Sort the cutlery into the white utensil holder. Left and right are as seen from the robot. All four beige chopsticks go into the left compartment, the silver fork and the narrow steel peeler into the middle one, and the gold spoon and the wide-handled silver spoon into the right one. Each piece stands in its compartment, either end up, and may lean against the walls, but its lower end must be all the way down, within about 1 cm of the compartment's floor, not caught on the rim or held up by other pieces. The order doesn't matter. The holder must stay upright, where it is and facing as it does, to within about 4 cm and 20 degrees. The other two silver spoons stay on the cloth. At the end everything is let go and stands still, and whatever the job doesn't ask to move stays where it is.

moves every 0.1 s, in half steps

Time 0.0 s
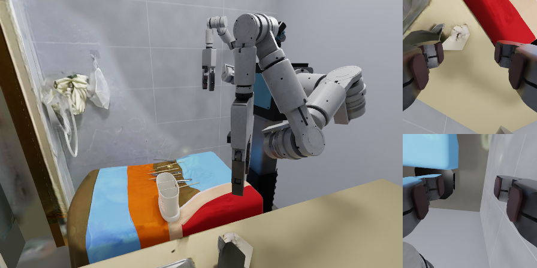C520 R512547636498600499463500593101e564463696 L531590391506600506537492593102e567548374

R492506493500508500500
R483512488499516497500
R468524476497532497500
R455534465496548499500
R438544452496564499500
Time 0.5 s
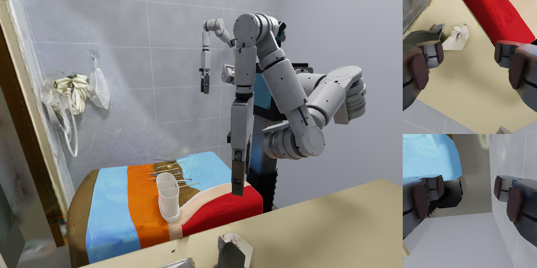C520 R503552627498600495492505600101e562458690 L531590391506600506537492593102e567548374

R425552441494580500500
R422556438492586499500e491434414
R420554433490588499500e486432402
R421554431488592498500
R425554426485590499500
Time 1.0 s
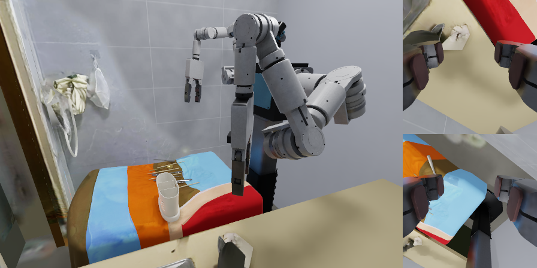C520 R481567606490599487570516570101e557443668 L531590391506600506537492593102e567548374

R430554424480588495500
R434558423476588489500
R435562421473588486500
R439568423472586484500e441486411
R439570423469582480500e431496420
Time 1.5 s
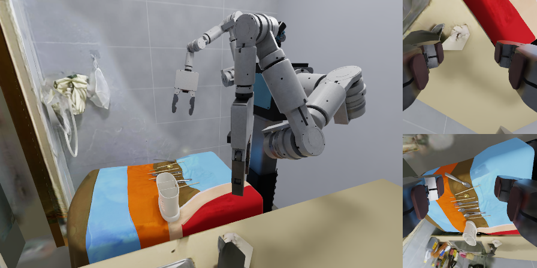C520 R464583582486594470599512489101e544437647 L531590391506600506537492593102e567548374

R439574427468582478500
R436574428466580477500
R437572426466576477500
R436568424464576476500
R437568422461572478500
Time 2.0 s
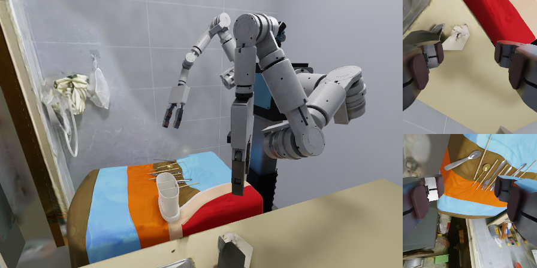C520 R445600561475584452562477425101e521444635 L531590391506600506537492593102e567548374

R440560413461568479500
R445550404458568481500e405566498
R452542396454570479500
R464536387453570477500
R478542394452572474500e370670560
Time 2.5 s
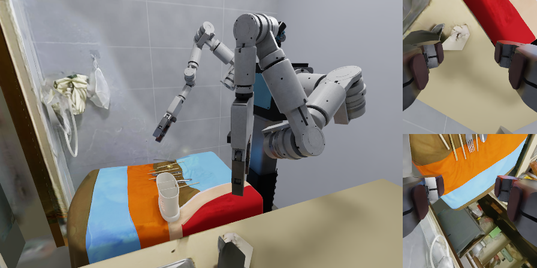C520 R429609533451567444500436423101e495466634 L531590391506600506537492593102e567548374

R489548400450574474500e362718553
R492554416441576470500
R504564423439570474500
R516562431431560473500
R527554435425552477500
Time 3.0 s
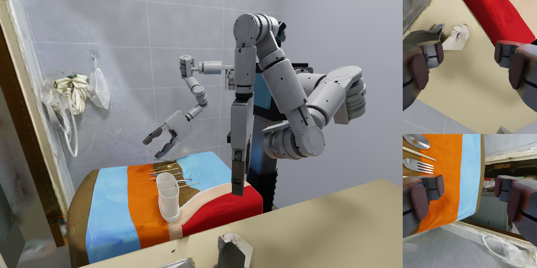C520 R426620512429547448449414492101e474523632 L531590391506600506537492593102e567548374

R543548458421548476500
R560540468418542475500
R576534489418536475500e557672478
R591528501416530472500e574658484
R608526513422522470500
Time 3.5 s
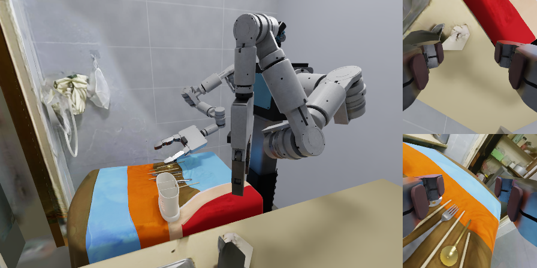C520 R443624508418522448444456570101e485570626 L531590391506600506537492593102e567548374

R621528524426516469500
R604530523446508474500
R588530517464502481500
R560520511479500488500
R540520506490498492500e508508496
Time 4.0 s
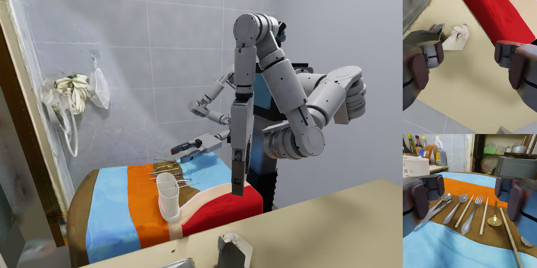C520 R464628512418515445444498583101e500589630 L531590391506600506537492593102e567548374

R518512502495498496500e496498492
R508504496
R503504499
R503504499
R504504501
R504506501
R503504499
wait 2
R494510498499506497500
R486518497499512497500
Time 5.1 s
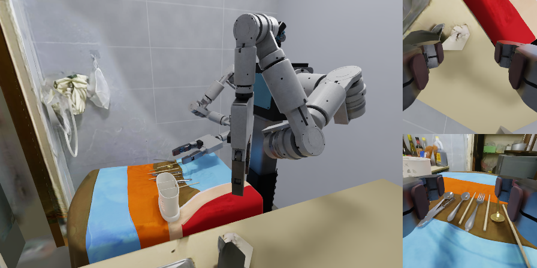C520 R465630512417515446446500584101e502590626 L531590391506600506537492593102e567548374

R473536492499524497500 Le522480469
R463554491499534497500 Le529472460
R464558487498536495500 L503500492
R462560488498536495500
R474542491497526497500 Le524474468
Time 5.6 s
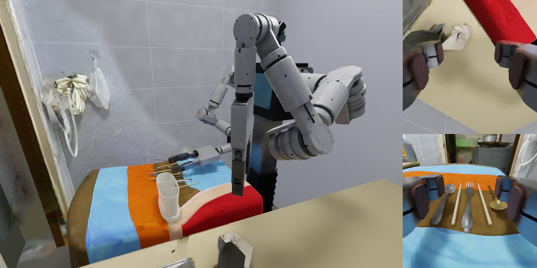C520 R454644511405517474474502596101e518600608 L531590391506600506537493592102e570545370

R488526492499518497500 Le530470464
R494512498501508498500 L496502505500500500460
R501502498 L486504516501500503460
L466508535502500505460
L453512549502502507460
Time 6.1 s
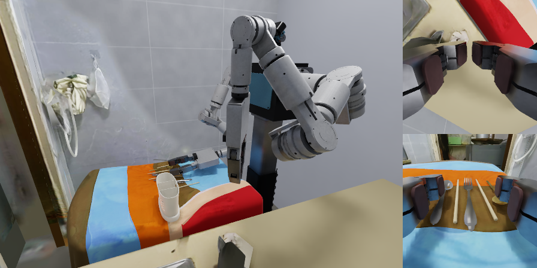C520 R453646510404518479479503598101e523600602 L527591394504600506537493593022e571543369

Re511508504 L437518569503504510493
Re513508507 L424522581504504512500
L422524587504504512500
L420526588503504514500
L419526590503504516500
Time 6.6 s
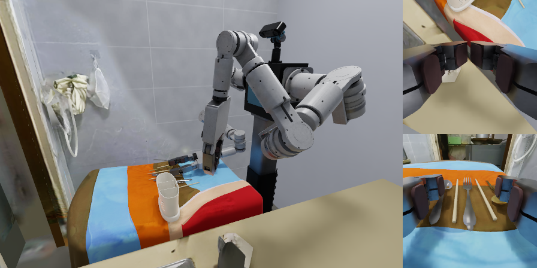C520 R453646510404518479479503598101e523601603 L505597417491599509540496592016e561548381

L419526590503504516500
L419524590503506516500
L419522590501506515500e474520548
L417522589500506517500e475522551
Re511508504 L416524593500506519500
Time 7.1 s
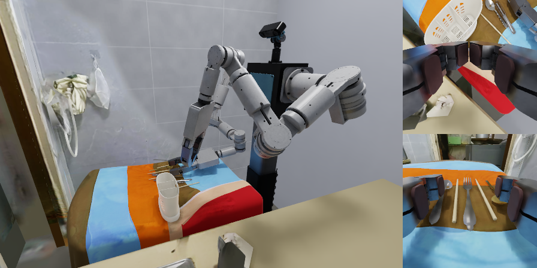C520 R453646510404518479479503598101e524601603 L481601441474596511543501590015e554554394

Re513508505 L419528590502506518500
L421530591502506518500
L421536589502506518500
L423542589505506517500
L425552586507506517500
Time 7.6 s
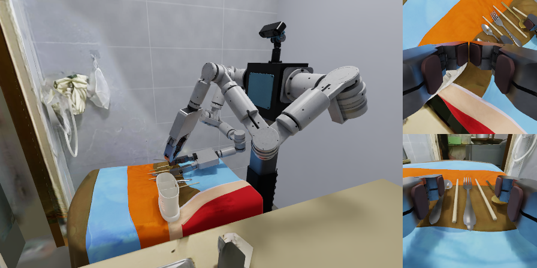C520 R453646510404518479479503598101e525602604 L458608464458590515544506589016e552562406

L429560585507506515500
L435570581508504513500e517552536
L435574581510504514500e521558537
L439582582512504513500
Re511506504 L438584578512504513500
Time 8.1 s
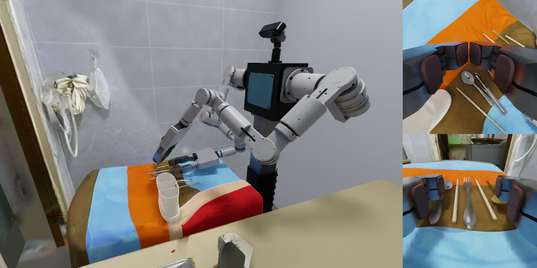C520 R453646510404518479479503598101e525602604 L438625485446581524544503590016e556576417

Re513508505 L442584573512506515500
L445584571514506515500
L457574561513504511500e529540525
L469566546509504510500e524532523
L485550529504504506500
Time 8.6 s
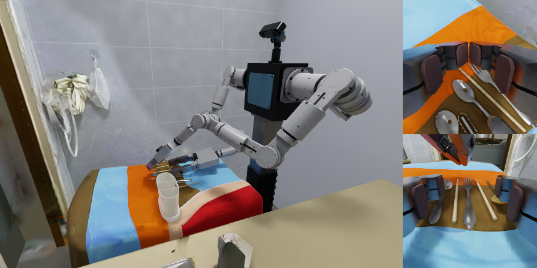C520 R453646510404518479479503598101e526603605 L425640500438571532545499589016e563586425

L500538513
L500520506
L501510504
L501506503
L501504503
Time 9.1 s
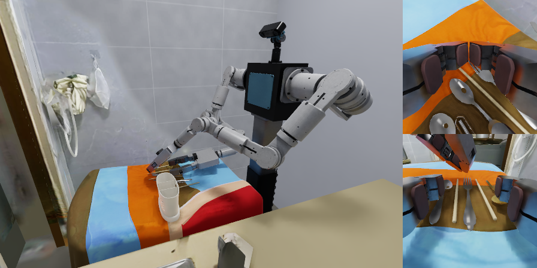C520 R453646510404518479479503598101e526603605 L425645500438572532545499589016e563587426

L501504504
L501504504
L501504503
hold
hold
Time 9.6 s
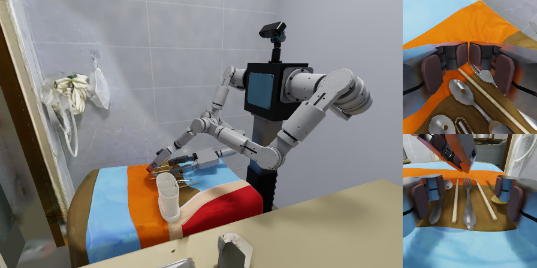C520 R453646510404518479479503598101e526603605 L425645501438571533546500589016e564587425

hold
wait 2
L498510499502502501500
L497518501
L498520499
L498518499
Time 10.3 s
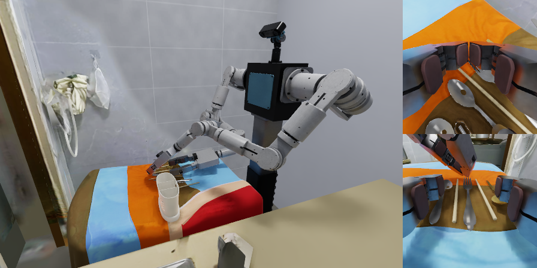C520 R453646510404518479479503598101e526603605 L425649501438571534547499588016e564588424

L498514499
L500510500
L502510501
L502508501
L500508500
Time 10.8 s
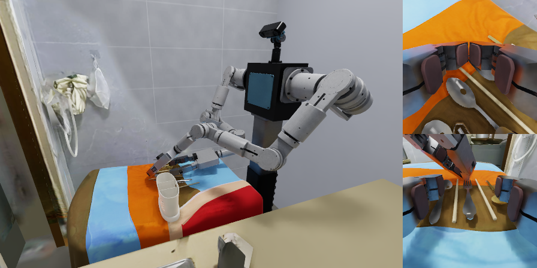C520 R453646510404518479479503598101e526603605 L425651501438571534547499588016e565588425

L500508500
L500504500
hold
hold
hold
R500502500500500500460
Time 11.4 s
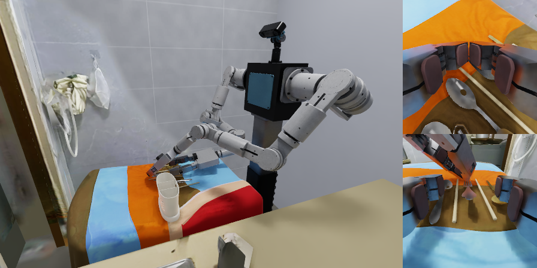C520 R453646510404518479479503598083e527603605 L424652501438570534547499588016e565588425

R498502499500500500460
R500506500500500500476
R503508499499500502480
R501512498
R501514498
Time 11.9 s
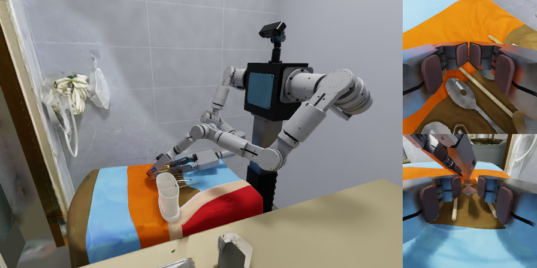C520 R453648510404518479479503598040e528604605 L424652501438570534547499588016e565588425

R500508500500502500488
R500502500500502500489
Re506504506
Re506504508
hold
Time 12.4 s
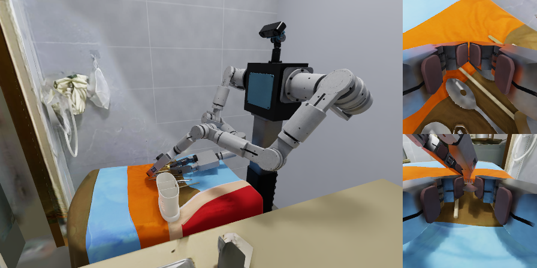C520 R453649509404517479479503598027e529604604 L424652501438570534547499588016e565588425

R499500502500500500495
R500498500500500500495
hold
hold
hold
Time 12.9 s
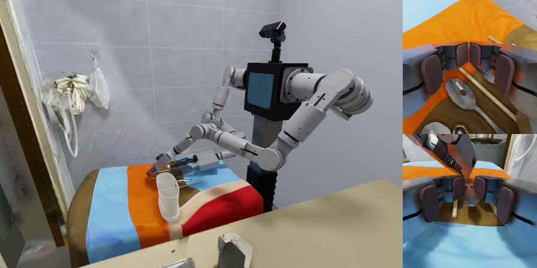C520 R453649510404517480480503598021e529604604 L424652501438570534547499588016e565588425

hold
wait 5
L503488499
L505478498
L512452491
L520432486
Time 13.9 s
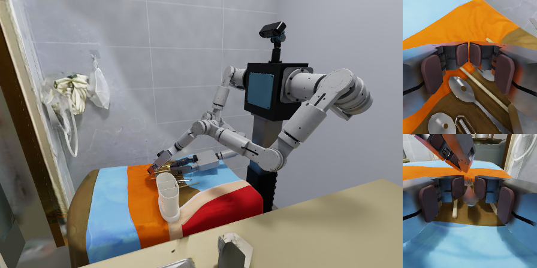C520 R453649510404517480480503598021e529604604 L427645500438571534548499588016e564587423

R500492500 L534420463493500495500
R500484500 L551416442489502490500
R500476500 L556412433487502489500
R500472500 L558414427485500488500e473458475
R498476499e500502513 L561418424487500489500e476458477
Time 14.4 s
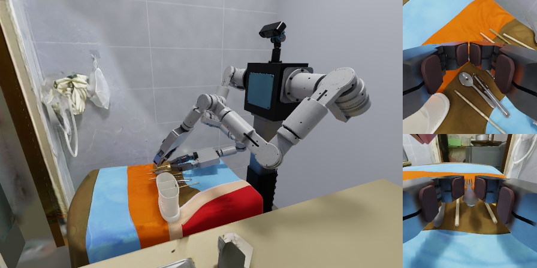C520 R453643509404517479479503598021e528604605 L443624483447581526548504587016e559578414

R498478499e502504511 L563422425489500490500
R499490502 L565430419490498488500
L568434418490498486500
L571446415493498485500
L575456410493498485500
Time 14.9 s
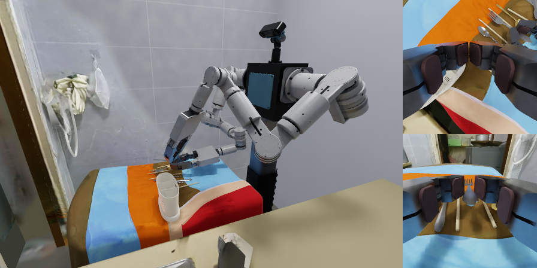C520 R453642509404518479479503598021e528604606 L463608461459589518549505587015e554566405

L578466407494496481500
L577474409497496480500
L579478409497496480500
L582480408497496480500
L581480410499496480500
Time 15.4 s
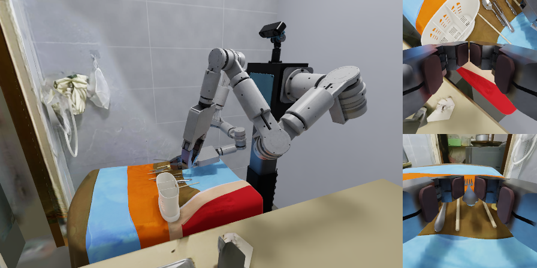C520 R453642509404518479479503598021e528604606 L486602436478597513546498589015e556558394

L584480409500494481500
L584478409498494482500
L582476408495496483500
L581478410495496483540
Re507506509 L583478411497494484540
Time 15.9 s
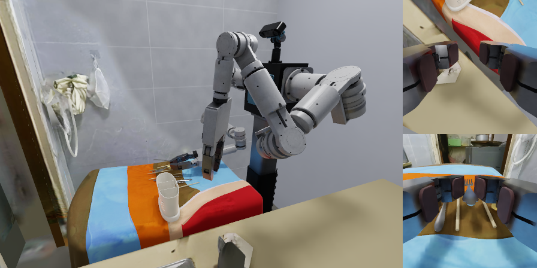C520 R453641509404517479479503598021e528604606 L510596412494599510542493590051e561552383

Re507506509 L583478411497494486540
L580480412494496487540
L566484428495496490525
L555486441496496492509e544470443
L539490461498498493500e544468443
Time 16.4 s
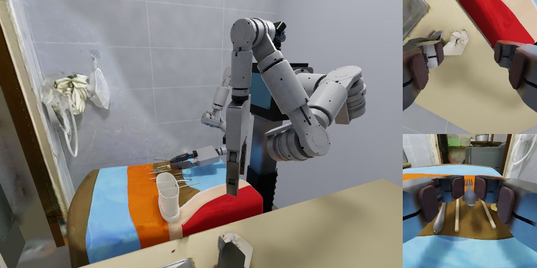C520 R453641510404517479480503598021e529605607 L528592393504600506538492592102e569547372

L525494471
L511498487
L503500497
hold
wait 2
R500490494497498501500
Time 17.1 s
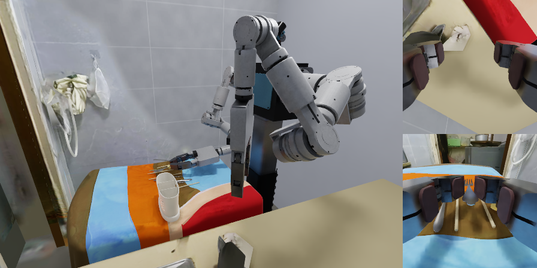C520 R453641510404517479480503598021e529605606 L530591390505600506538492592102e572545368

R496478488495498502500
R489460471487498502500
R486444457481498500500
R477440428477498487500
R469442402473500475500
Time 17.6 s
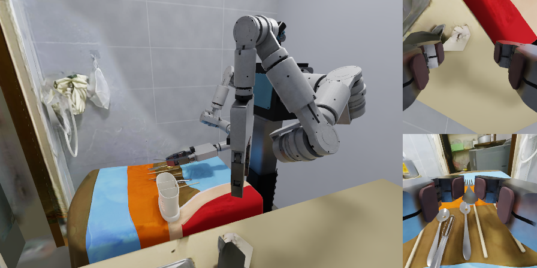C520 R449630497405519475479520596021e526601601 L530591390505600506538492592102e572545368

R467440390475502463500
R469446385478504454500
R480430389477504447500e494440398
R495416396478504443500e490422392
R512404407477504445500
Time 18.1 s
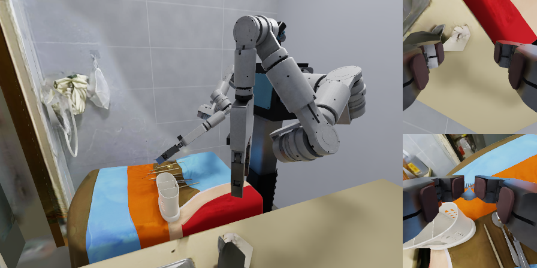C520 R445615470420552470495543590021e523588578 L530591390505600506538492592102e572545368

R527396414477500447500
R546402425480500444500e428358434
R561406437484502439500e401330456
R553426458491502448500
R558458468496500452500
